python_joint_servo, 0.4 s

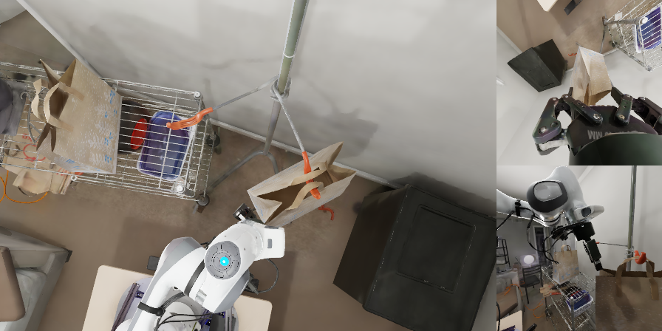R joints -16 -29 -8 -128 -12 117 15, 421 -228 403, 24 -22 -94, 57 82 -5, 87. Camera 417 -183 1469, 14 3 -99, 21 -98 0
arm.servo_j([-0.276, -0.513, -0.137, -2.242, -0.206, 2.045, 0.270])
arm.gripper.move(0.087)

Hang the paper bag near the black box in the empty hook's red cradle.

arm.servo_j([-0.278, -0.521, -0.136, -2.253, -0.208, 2.055, 0.272])
arm.gripper.move(0.083)
